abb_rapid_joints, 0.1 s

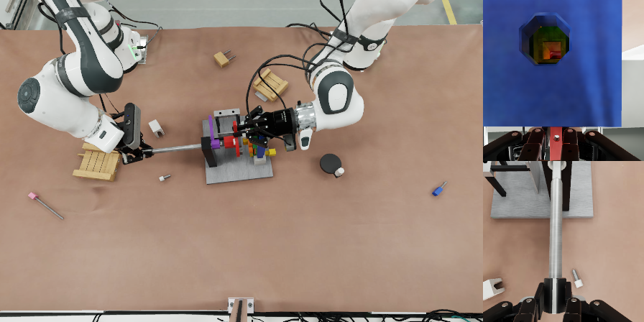R joints 11 9 8 -126 26 136 -97, 514 -291 176, -4 33 -94, 99 12 0, 26. L joints -25 22 -11 -122 -117 124 -31, 480 3 243, 11 -98 -17, 99 11 0, 17. Camera 827 30 932, -34 -2 -94, 0 100 -2
T_ROB_R: MoveAbsJ [10.9,9.0,7.7,-126.1,25.9,136.2,-96.7], vmax, fine, tool0;
T_ROB_R: g_MoveTo 26.4;
T_ROB_L: MoveAbsJ [-24.9,21.7,-10.7,-121.6,-117.0,124.0,-30.8], vmax, fine, tool0;
T_ROB_L: g_MoveTo 16.8;

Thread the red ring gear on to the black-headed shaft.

T_ROB_R: g_MoveTo 0.0;
T_ROB_L: MoveAbsJ [-24.9,22.4,-10.6,-121.3,-117.1,123.7,-30.2], vmax, fine, tool0;
T_ROB_L: g_MoveTo 0.0;
